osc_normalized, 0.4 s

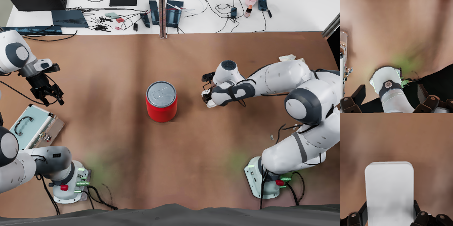R 406 -277 70, -1 4 -100, 34 -94 -4, 70. L 279 529 303, -48 -25 -84, -12 -93 34, 87. Camera -181 3 1245, 40 -2 -92, -2 -100 1

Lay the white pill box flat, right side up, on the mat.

[0.148, 0.517, 0.463, 0.491, 0.303, -0.300, 0.32, 0.377, -0.578, 0.059, -0.383, 0.140, 0.359, -0.99]
